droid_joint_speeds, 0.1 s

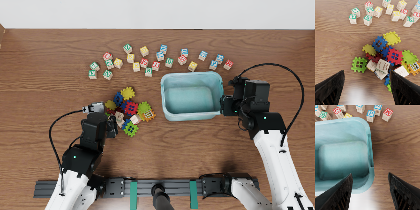R joints 0 66 51 -40 -4 0, 302 -244 170, 58 5 -82, 2 -100 -5, 57. L joints -18 43 31 -34 -16 -17, 244 225 145, 71 7 -70, 11 -99 1, 69. Camera 20 37 893, 35 -2 -94, -1 -100 2

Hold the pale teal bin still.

[0.03, 1.56, 1.81, -1.48, 0.08, -0.11, 0.44, -0.20, 1.14, 1.04, -0.90, 0.32, -0.17, 0.32]
